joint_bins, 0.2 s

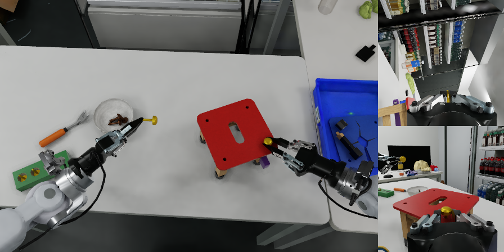R joints 21 21 -94 91 76 29 -29, 516 -172 143, 49 85 -19, 87 -50 0, 21. L joints 43 -19 23 -108 -137 4 33, 509 158 234, 68 -71 18, -26 0 97, 5. Camera 167 14 896, 45 3 -89, 7 -100 0

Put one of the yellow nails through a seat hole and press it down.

127 128 128 127 128 128 128 0 128 128 128 128 128 128 128 0
